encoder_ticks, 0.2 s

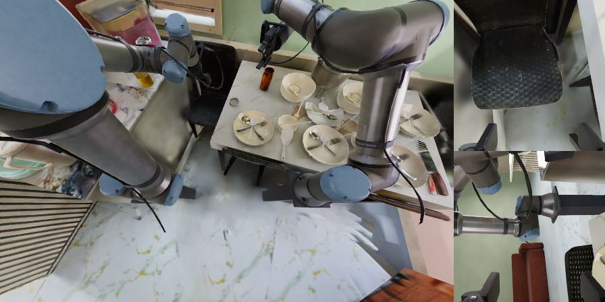R joints -72 -138 -47 -158 144 -76, 531 -124 274, -77 62 -18, 14 -12 -98, 79. L joints -99 -102 -114 -37 91 13, 555 169 131, 31 -5 -95, -37 -93 -7, 79. Camera -70 3 648, 38 2 -92, 2 -100 -1
1227,477,1510,250,3689,1180,79,926,890,751,1627,3081,2200,79

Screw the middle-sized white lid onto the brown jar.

1227,477,1510,250,3689,1180,79,911,879,767,1611,3086,2192,80
